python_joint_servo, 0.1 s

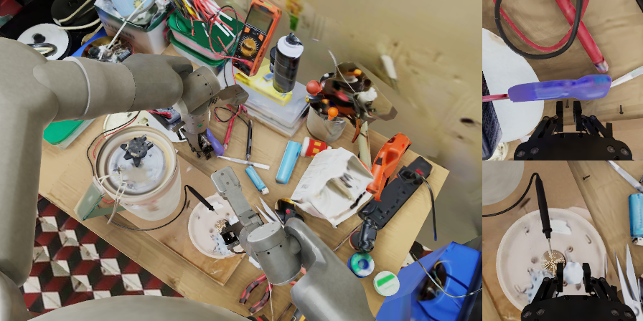R joints 40 7 -81 -84 54 54 -17, 337 163 43, 23 46 -86, 89 -45 0, 24. L joints -82 39 127 -63 -115 52 9, 445 343 16, -3 6 -100, -25 -97 -5, 13. Camera 126 11 937, 35 23 -91, 55 -84 0
right.servo_j([0.690, 0.119, -1.407, -1.462, 0.948, 0.940, -0.297])
right.gripper.move(0.024)
left.servo_j([-1.423, 0.687, 2.224, -1.098, -1.999, 0.906, 0.161])
left.gripper.move(0.013)

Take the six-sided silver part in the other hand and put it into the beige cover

right.servo_j([0.725, 0.123, -1.454, -1.453, 1.008, 0.907, -0.323])
right.gripper.move(0.018)
left.servo_j([-1.414, 0.677, 2.228, -1.081, -1.996, 0.897, 0.150])
left.gripper.move(0.012)
